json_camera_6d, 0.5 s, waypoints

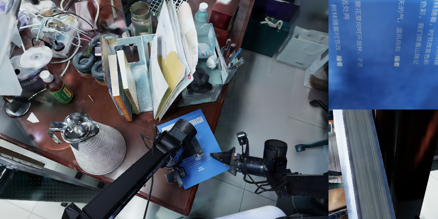R 172 164 763, -89 -11 44, 35 47 81, 65. L 20 175 751, 6 38 92, 39 84 -38, 60. Camera 779, 0 -39 -92
{"right": {"position": [0.172, 0.164, 0.763], "rotation": [0.302, -0.873, 0.382, 0.345, 0.474, 0.810], "gripper": 0.065}, "left": {"position": [0.020, 0.175, 0.751], "rotation": [0.918, -0.385, 0.097, 0.391, 0.839, -0.377], "gripper": 0.060}}

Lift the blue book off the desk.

{"right": {"position": [0.173, 0.164, 0.764], "rotation": [0.309, -0.870, 0.384, 0.351, 0.480, 0.804], "gripper": 0.023}, "left": {"position": [0.014, 0.169, 0.732], "rotation": [0.919, -0.384, 0.092, 0.389, 0.841, -0.377], "gripper": 0.058}}
